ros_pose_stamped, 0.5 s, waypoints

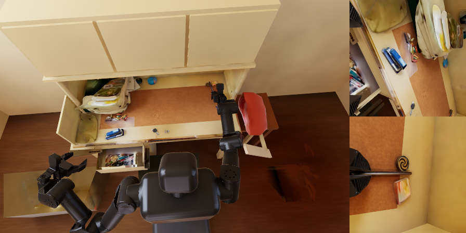R 759 -348 18, 78 7 -62, 10 -100 0, 6. L 262 550 214, 71 -39 -58, -48 -88 1, 94. Camera -100 8 1306, 46 -2 -89, -8 -100 -2
right_pose: {position: {x: 0.7589, y: -0.3485, z: 0.0178}, orientation: {x: -0.898, y: -0.045, z: -0.437, w: 0.020}}
right_gripper: {position: 0.0058}
left_pose: {position: {x: 0.2623, y: 0.5495, z: 0.2137}, orientation: {x: 0.862, y: -0.216, z: 0.443, w: 0.118}}
left_gripper: {position: 0.0944}

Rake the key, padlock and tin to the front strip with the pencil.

right_pose: {position: {x: 0.7608, y: -0.3235, z: 0.0178}, orientation: {x: -0.895, y: -0.097, z: -0.432, w: 0.045}}
right_gripper: {position: 0.0000}
